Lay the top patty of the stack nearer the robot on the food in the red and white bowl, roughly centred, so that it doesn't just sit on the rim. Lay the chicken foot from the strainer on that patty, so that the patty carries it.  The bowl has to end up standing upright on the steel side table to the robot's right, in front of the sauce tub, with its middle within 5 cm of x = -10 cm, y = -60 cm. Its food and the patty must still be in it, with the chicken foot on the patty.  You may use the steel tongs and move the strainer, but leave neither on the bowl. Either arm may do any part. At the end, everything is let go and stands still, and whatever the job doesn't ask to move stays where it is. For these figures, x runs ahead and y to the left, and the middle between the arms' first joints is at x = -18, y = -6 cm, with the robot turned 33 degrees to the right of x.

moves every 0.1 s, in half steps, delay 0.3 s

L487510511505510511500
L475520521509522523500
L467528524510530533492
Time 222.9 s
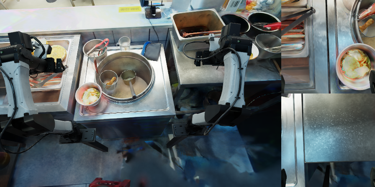C563 R580649371496589545600504502098 L388648362497589545600500506098

L462528520512536540492
L460524518513538542491
L462526518511540542495
L464526518511540544493
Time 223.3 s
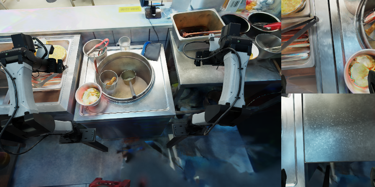C563 R580649371496589545600504502098 L385652367493586551600509498093

L464528518509540543495
L464528518509540543494
L466526518509542543500
L468528521509542543493
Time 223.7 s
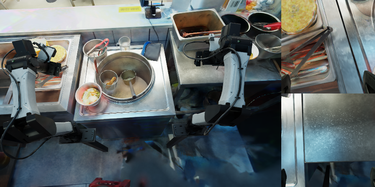C563 R580649371496589545600504502098 L378657373485579560594530484083

L473528521509544541495
L475526521511546542493
L477526522512546540500
L479526524512546540494
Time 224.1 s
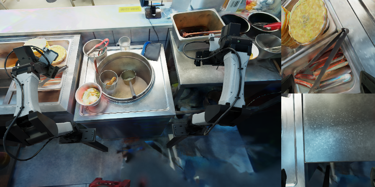C563 R580649371496589545600504502098 L370662378479570568582551473075

L481528526510546539500
L483536528508546539494
L481544528506546539495
L483544528506546539493
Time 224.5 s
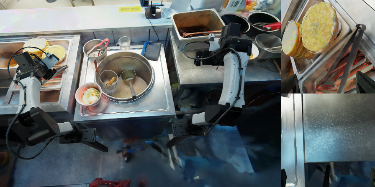C563 R580649371496589545600504502098 L364665382478559578563569465067

L483542528508546539495
L496530518505536527500
L498530514503534525495
L496522516507532523495
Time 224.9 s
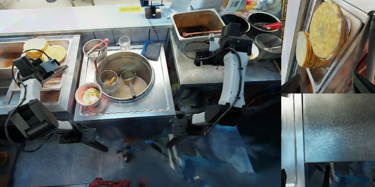C563 R580649371496589545600504502098 L358670388481550585540583461058

L492524517507530523500
L501526508502524514500
L505522507500522514500
L501516506502520514500
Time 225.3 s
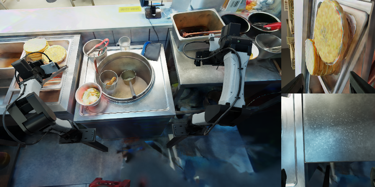C563 R580649371496589545600504502098 L354673391486544589523589460052

L497516508504520515500
L497518508505520513500
L499516508505518513500
L499516508505518513500
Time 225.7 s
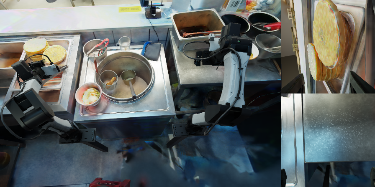C563 R580649371496589545600504502098 L353675393490541590513591460052

L502514504503516508500
L504512500500512504500
L506506499502510502500
L506502499502508502500
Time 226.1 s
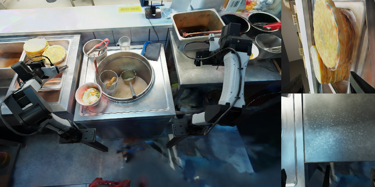C563 R580649371496589545600504502098 L352677395493539592505592462052

L504502498502506502500
L504504498
L502504498
L502506498
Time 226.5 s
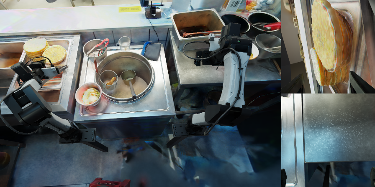C563 R580649371496589545600504502098 L352678395495539592503592462052

L502506498
L502504498
hold
hold
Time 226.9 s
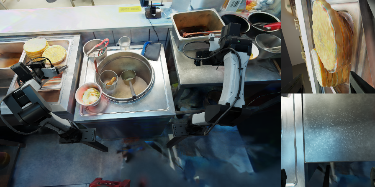C563 R580649371496589545600504502098 L352678395496538592501593462052

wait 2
L500508520
L503516541
L502516536
L503506541
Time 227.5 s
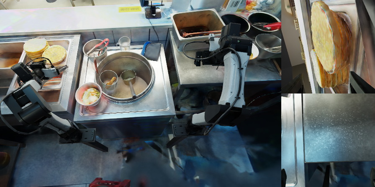C563 R580649371496589545600504502098 L352678395496538593501593462052

L499488546
L498488550
L500490538
L498488532
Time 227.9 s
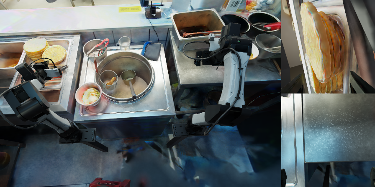C563 R580649371496589545600504502098 L352684398497540592501592461052

L498484532
L498484534
L498488534
L498488532
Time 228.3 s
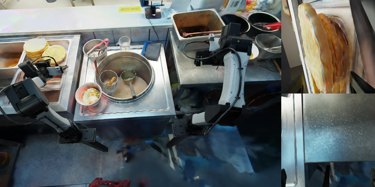C563 R580649371496589545600504502098 L353685403497540592501592460052

L500490532
L501490530
L501490524
L502488518
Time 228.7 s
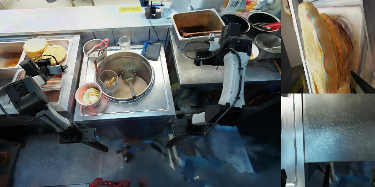C563 R580649371496589545600504502098 L353686406497539592501592461052

L502488516
L502488516
L502486516
L501488512
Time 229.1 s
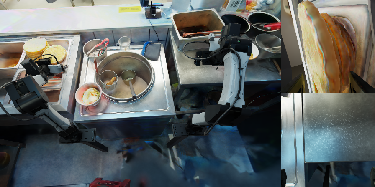C563 R580649371496589545600504502098 L352686407496539592501592461052

L497490506
L498494504
hold
hold
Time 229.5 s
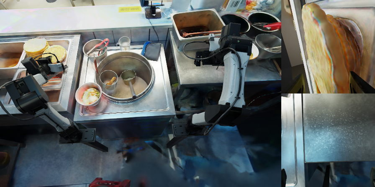C563 R580649371496589545600504502098 L353685409496538592501592462052

hold
hold
hold
L502502498498502500495
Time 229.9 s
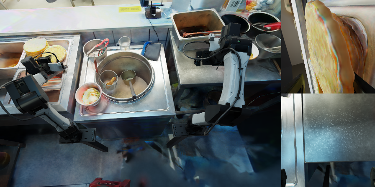C563 R580649371496589545600504502098 L353684409495538592501593462052

L500502498498500498495
L500500500500500500490
L500498500502500500490
L500498500500502500490
L500500500500502500490
L500498500502500500490
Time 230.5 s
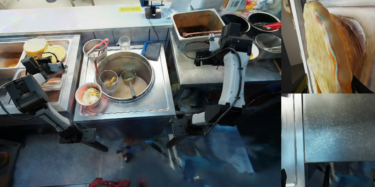C563 R580649371496589545600504502098 L353685409496539592502592461042

L500500500500500500490
L502500500500502500490
L500500500500500500490
L500500500500500500490
